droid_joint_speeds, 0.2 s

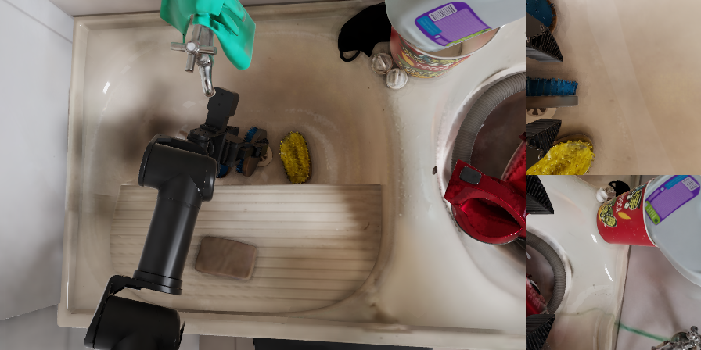R joints 22 -12 -31 -154 1 71 46, 376 -341 151, 80 20 -57, 26 -97 2, 105. L joints -24 15 -19 -65 4 56 -25, 485 211 -197, 30 -25 -92, -39 -91 13, 66. Camera 294 5 857, 10 16 -98, 1 -99 -16

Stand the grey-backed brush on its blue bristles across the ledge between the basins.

[0.07, -0.12, -0.08, 0.00, -0.38, 0.00, -0.28, 0.00, -0.12, -0.10, -0.01, 0.34, -0.03, -0.16, 0.06, 0.38]
